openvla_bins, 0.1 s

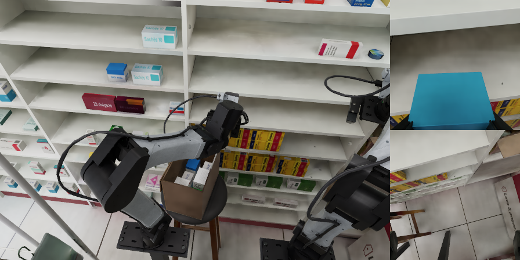R 463 -17 672, 16 29 94, 93 28 -25, 98. L 103 -47 839, 22 -39 89, 97 19 -16, 47. Camera 886, 0 -68 -73

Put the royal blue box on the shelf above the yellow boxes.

128 128 128 128 128 128 255 137 129 127 128 127 127 114
